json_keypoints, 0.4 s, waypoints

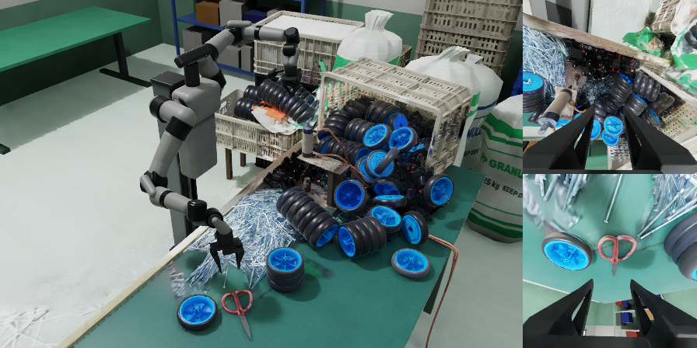R 467 -419 140, 29 -22 -93, 62 79 0, 59. L 232 392 424, 9 16 -98, -26 96 14, 44. Camera 1174 -1282 1287, -46 69 -56, 83 56 0
{"right": {"points": [432.6, -392.8, 252.1, 442.4, -450.6, 140.1, 491.3, -388.1, 140.3]}, "left": {"points": [220.7, 372.4, 542.2, 223.4, 422.7, 428.7, 239.7, 361.5, 420.0]}}

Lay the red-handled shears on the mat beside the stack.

{"done": true}
